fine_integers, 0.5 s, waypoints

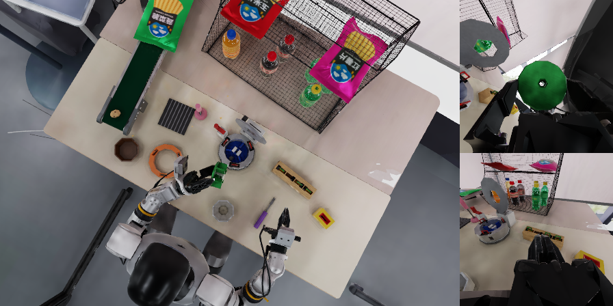R 277 -232 153, 92 22 -31, 23 -97 1, 0. L 275 13 207, 68 -60 42, -54 -3 84, 77. Camera 263 -42 1268, 8 4 -100, 47 -88 0
27745,-23224,15285,-24242,-2909,-17570,0,27514,1327,20699,11766,2738,10891,7692

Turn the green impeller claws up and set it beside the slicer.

27747,-23239,15290,-24246,-2906,-17569,0,28488,216,21185,11765,2678,10815,3600
